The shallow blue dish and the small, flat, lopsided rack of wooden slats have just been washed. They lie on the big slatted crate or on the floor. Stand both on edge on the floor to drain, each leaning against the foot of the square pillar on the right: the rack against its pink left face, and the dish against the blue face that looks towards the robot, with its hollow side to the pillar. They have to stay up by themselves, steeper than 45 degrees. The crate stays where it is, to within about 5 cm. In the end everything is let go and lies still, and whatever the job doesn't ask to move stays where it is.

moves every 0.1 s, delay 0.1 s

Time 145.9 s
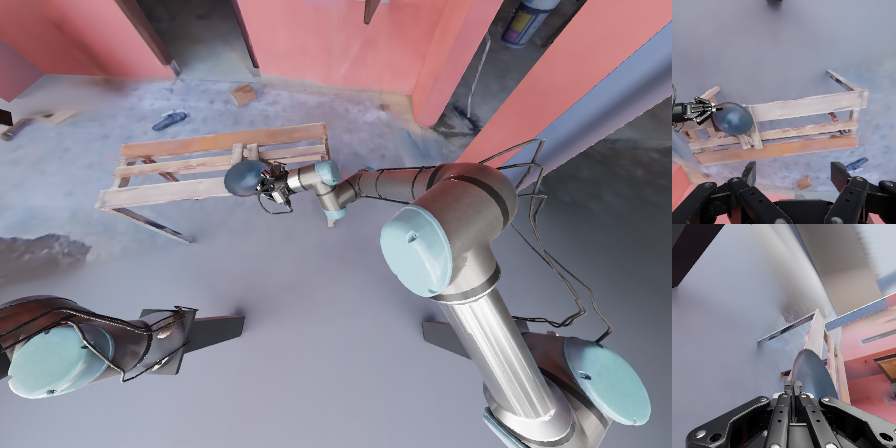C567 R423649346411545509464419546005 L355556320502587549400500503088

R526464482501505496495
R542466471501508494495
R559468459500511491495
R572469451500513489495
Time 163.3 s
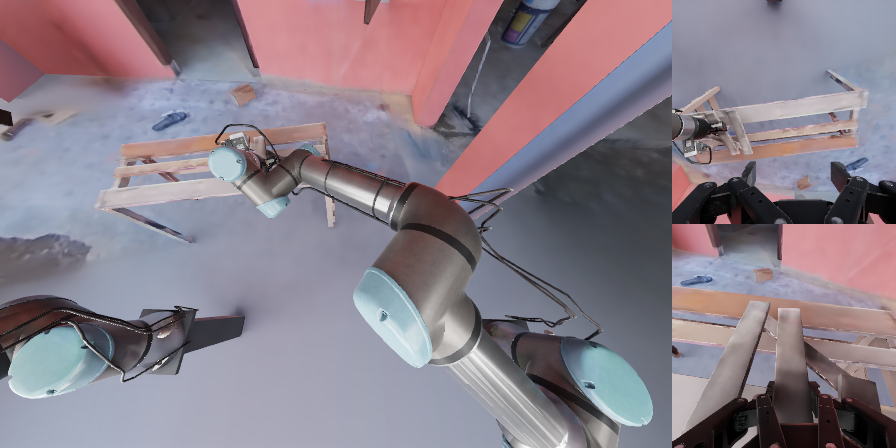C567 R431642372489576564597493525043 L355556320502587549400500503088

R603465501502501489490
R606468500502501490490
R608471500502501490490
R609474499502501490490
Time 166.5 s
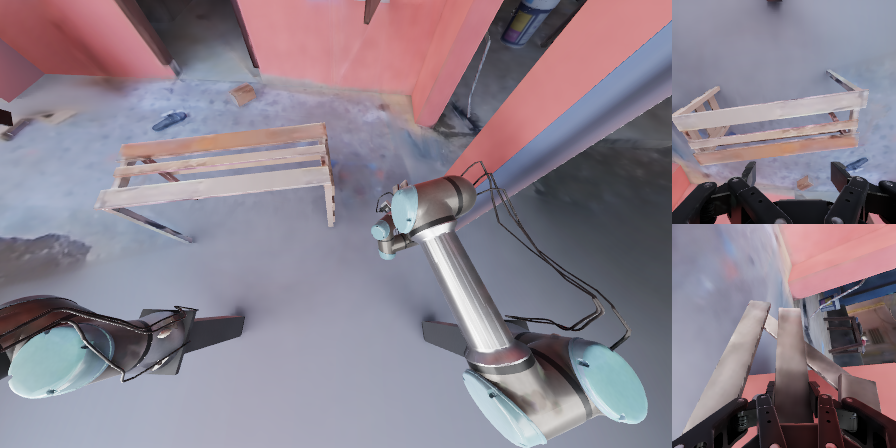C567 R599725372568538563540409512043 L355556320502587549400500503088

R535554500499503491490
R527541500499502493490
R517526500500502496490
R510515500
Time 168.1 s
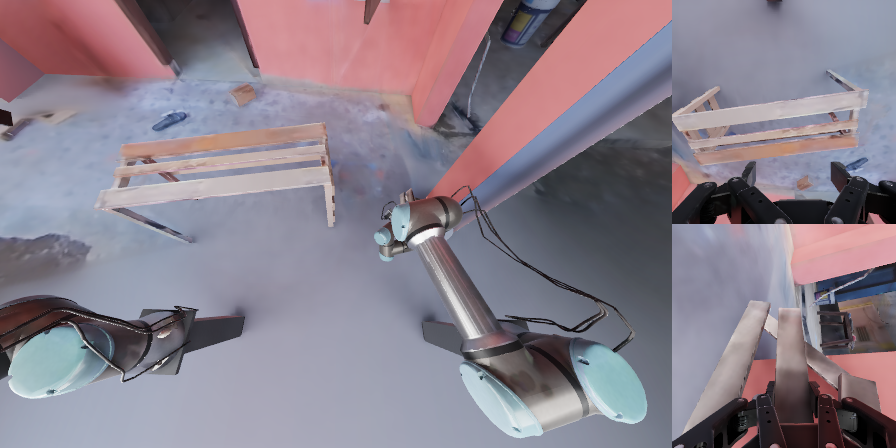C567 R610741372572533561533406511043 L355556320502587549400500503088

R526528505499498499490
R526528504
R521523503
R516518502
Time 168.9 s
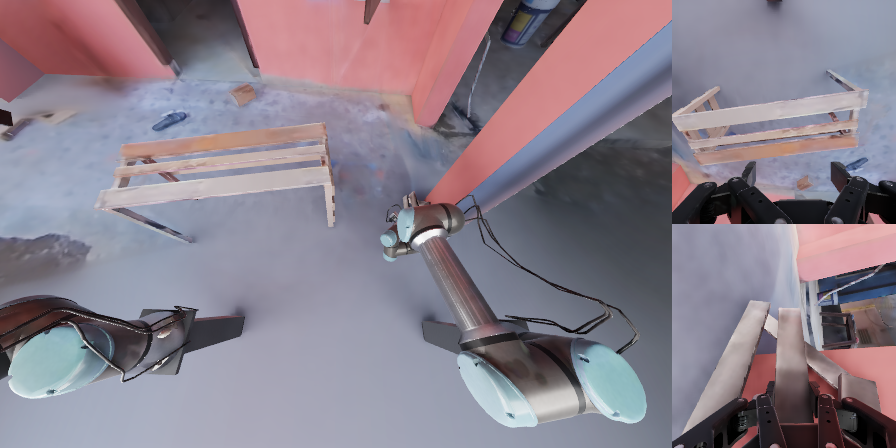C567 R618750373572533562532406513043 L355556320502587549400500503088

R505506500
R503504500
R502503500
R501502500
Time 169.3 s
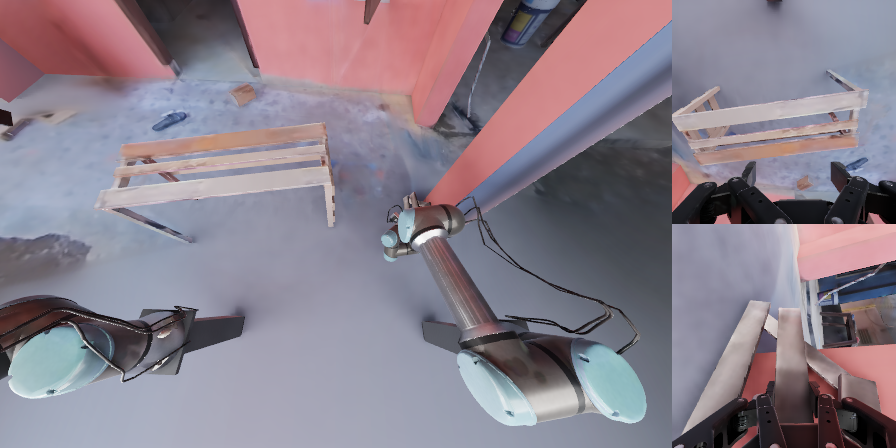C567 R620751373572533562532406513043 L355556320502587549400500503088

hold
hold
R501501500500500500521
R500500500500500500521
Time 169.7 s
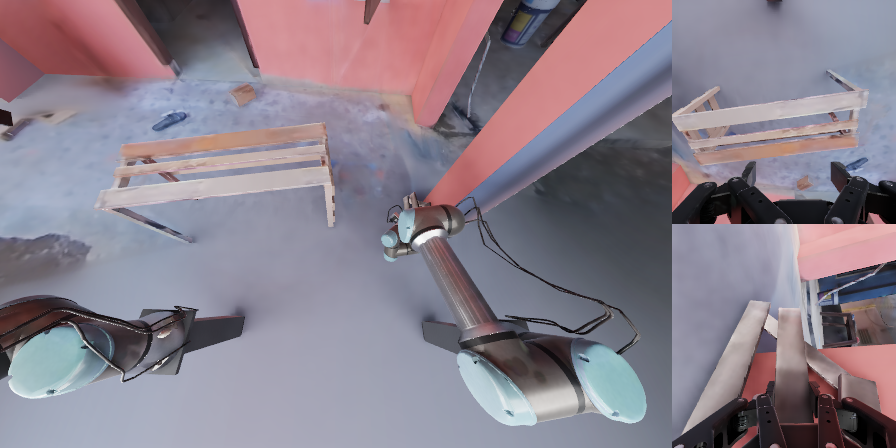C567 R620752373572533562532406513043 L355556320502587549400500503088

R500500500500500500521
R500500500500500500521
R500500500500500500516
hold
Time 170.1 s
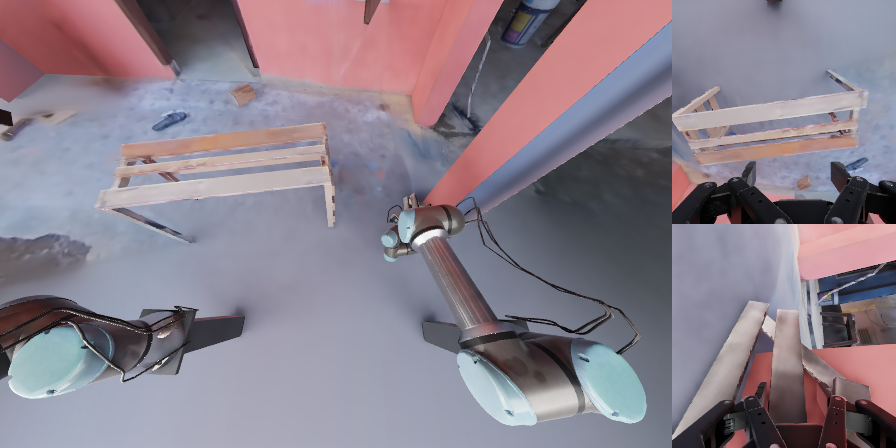C567 R620752373572533562532406513063 L355556320502587549400500503088

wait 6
R496498500
R491497500
R481493499
R472489499500501500500
R467481494500507500500
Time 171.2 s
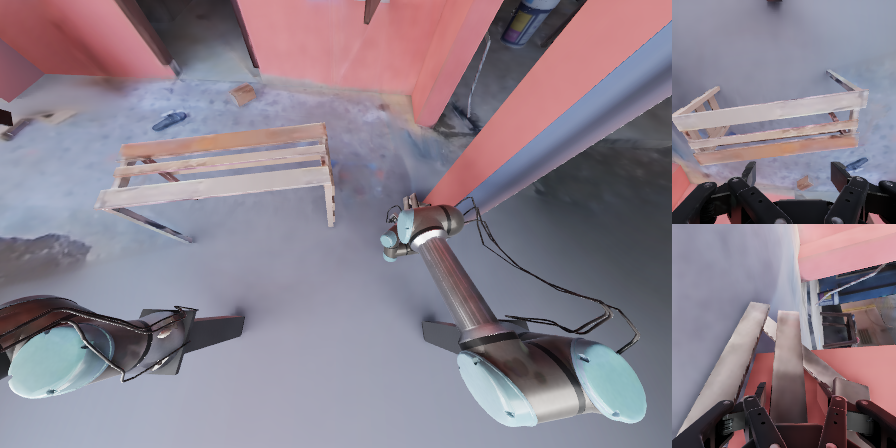C567 R618752373572533562532406513064 L355556320502587549400500503088

R465475488500512500500
R463466479500520500500
R463460472500526500500
R471465475501522499500
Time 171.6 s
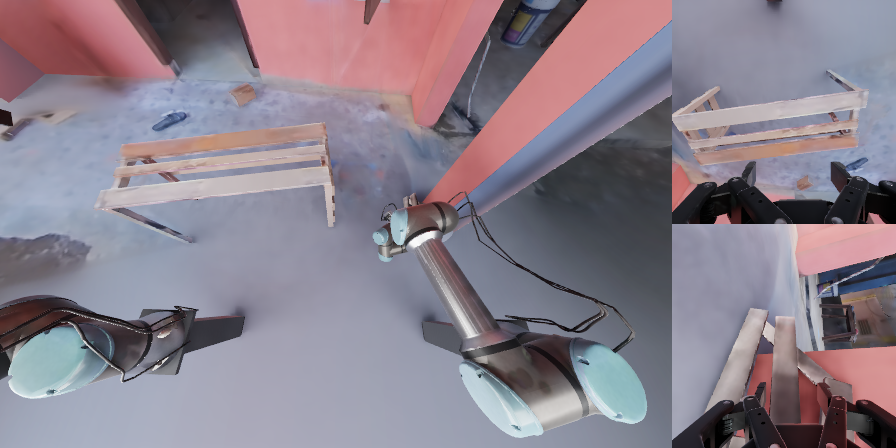C567 R610747370577534554534406510064 L355556320502587549400500503088

R472463474501523499500
R479470479501518498500
R478470479501519499500
R482474481501516499500
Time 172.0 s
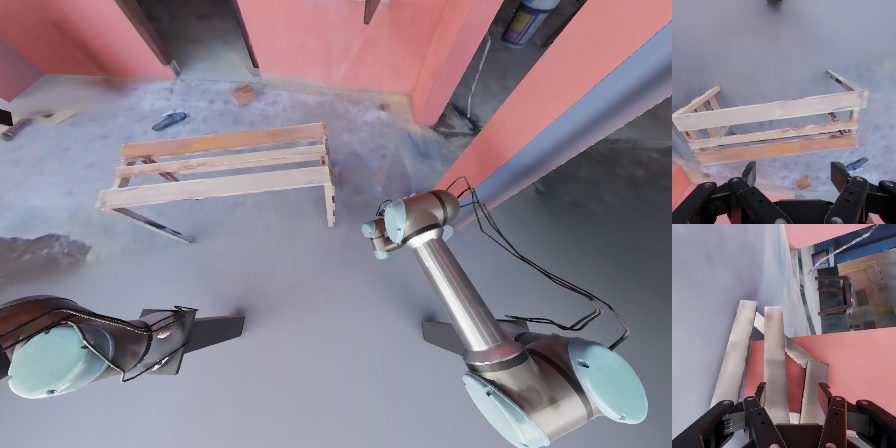C567 R603739364586534538535406504064 L355556320502587549400500503088

R481474480501516499500
R481473479501517499500
R483475481500515499500
R485478483500513499500
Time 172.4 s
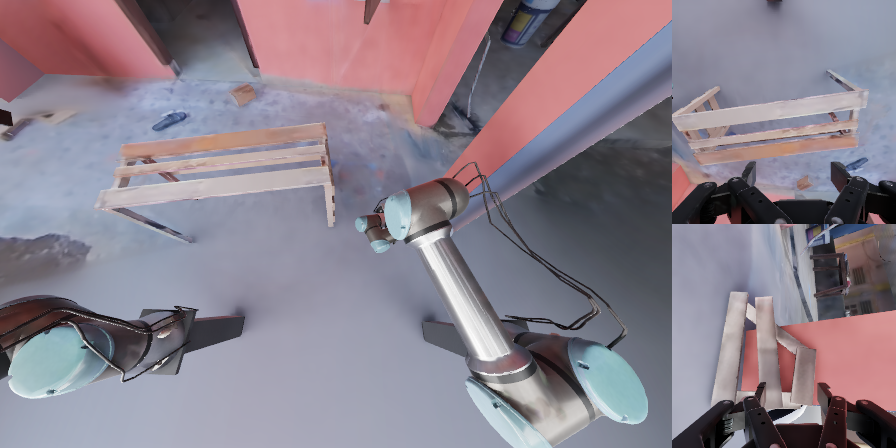C567 R598733359591533525535406498064 L355556320502587549400500503088

R490484488500509499500
R494489492500506500500
R496493497501503500500
R497495499
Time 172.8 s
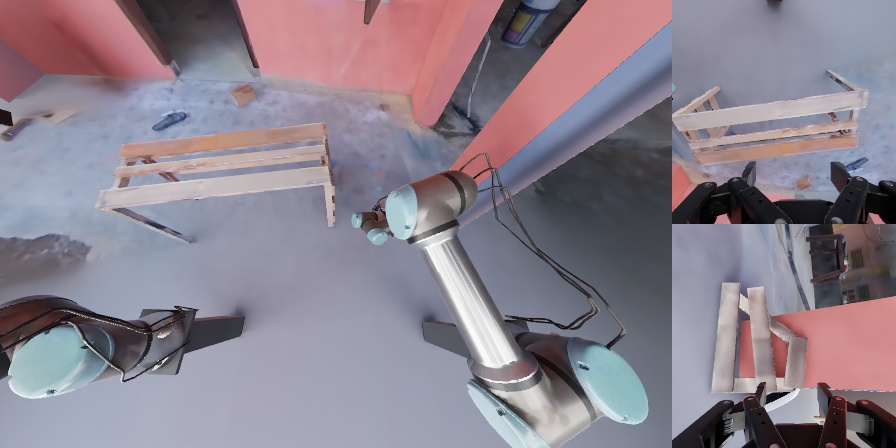C567 R596730356593533518534406496064 L355556320502587549400500503088

R498497500
R498497501
R499498501
hold
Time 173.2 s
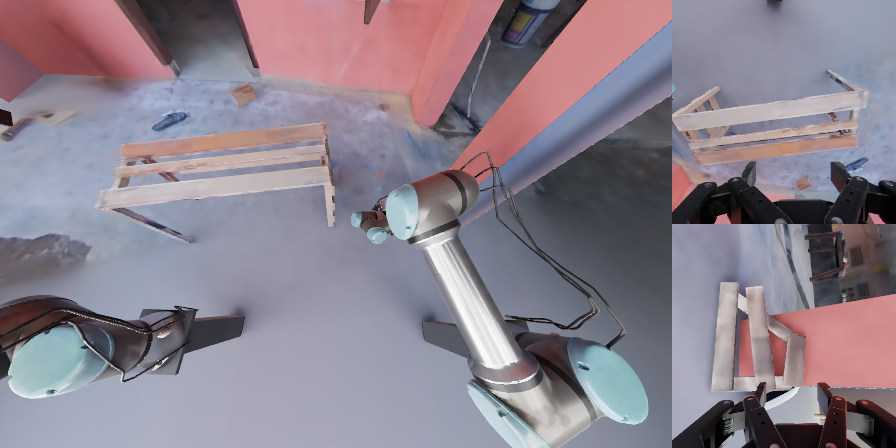C567 R596729356593533517534406495064 L355556320502587549400500503088

hold
hold
hold
hold
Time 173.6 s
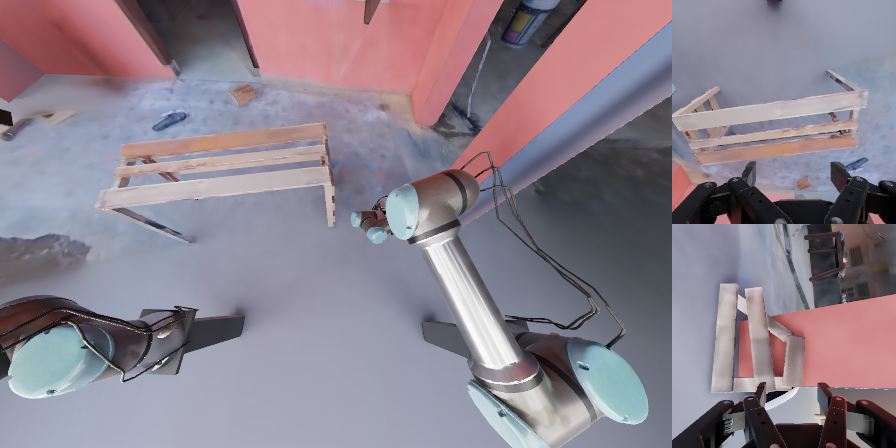C567 R595729357593533517534406495064 L355556320502587549400500503088

hold
hold
hold
hold
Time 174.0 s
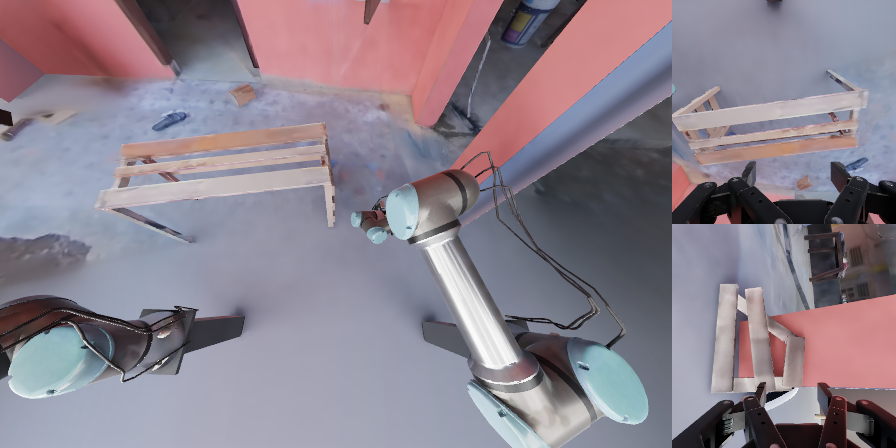C567 R595729357593533518534406495064 L355556320502587549400500503088

hold
hold
hold
hold
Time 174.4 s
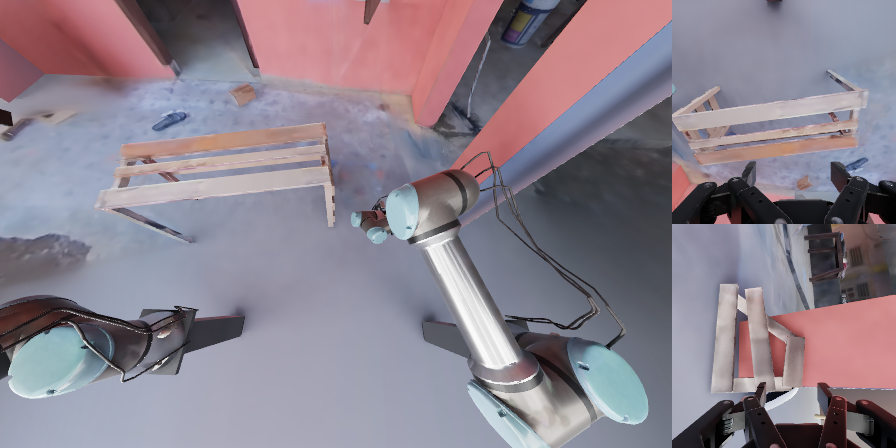C567 R595729357593533518534406495064 L355556320502587549400500503088

done
